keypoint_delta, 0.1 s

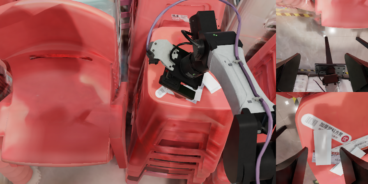R 162 815 460, -37 91 19, 29 -8 95, 63. L -313 591 266, -3 89 46, 100 2 4, 87. Camera 928, 5 88 47, 100 -6 0

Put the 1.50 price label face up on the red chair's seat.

R495500504497498502490500494
